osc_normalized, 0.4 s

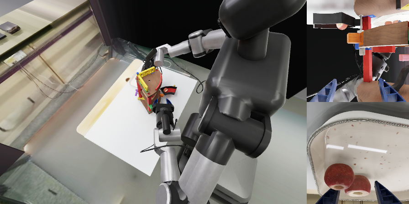R 574 -195 23, 51 14 -85, -27 96 0, 44. L 275 9 171, 46 -80 -39, 87 50 1, 54. Camera 104 436 910, 24 -45 -86, -88 -47 0

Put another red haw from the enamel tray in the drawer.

[0.005, 0.002, 0.003, 0.005, -0.004, -0.016, 0.50, 0.000, 0.000, 0.000, 0.000, 0.000, 0.000, -0.07]
